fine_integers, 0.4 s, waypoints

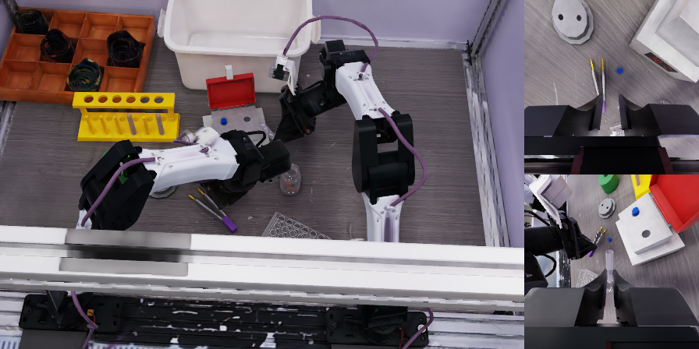R 369 -92 132, -17 84 -51, 87 -12 -48, 10. L 263 19 60, 41 37 -83, 70 -71 2, 30. Camera -391 -88 1284, 50 2 -87, 5 -100 0
36920,-9163,13156,-17794,-11859,-4644,1017,26323,1907,5976,-26192,-10778,-7998,3041

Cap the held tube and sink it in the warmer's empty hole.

36971,-9219,13116,-17782,-11896,-4678,0,29623,2135,6160,-25721,-8534,-10213,2974
